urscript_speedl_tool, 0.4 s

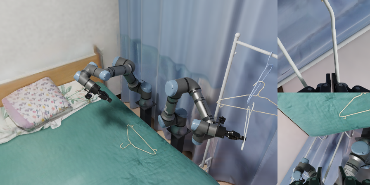R -221 1120 1456, 79 55 -29, 5 41 91, 30. L 653 1099 1042, 92 2 -39, -19 -84 -51, 6. Camera 1598, 0 58 81, 100 0 0

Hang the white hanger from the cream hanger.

speedl(in_tool([0.000, 0.000, 0.000, 0.00, 0.00, 0.00]), a=5) # right
rq_move(168) # right
speedl(in_tool([-0.021, -0.055, 0.001, 0.00, 0.00, 0.00]), a=5) # left
rq_move(255) # left
